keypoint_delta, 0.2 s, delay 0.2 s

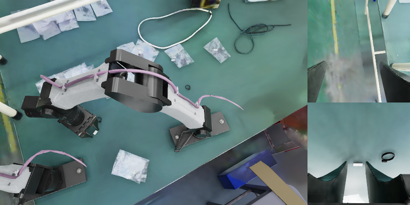R -212 696 174, 2 100 -1, 57 -1 82, 30. L -667 389 180, -29 55 79, 94 2 34, 87. Camera 709, 1 92 38, 100 -1 0

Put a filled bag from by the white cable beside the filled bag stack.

R499498497495500497500500504 L500500500500500500500499500
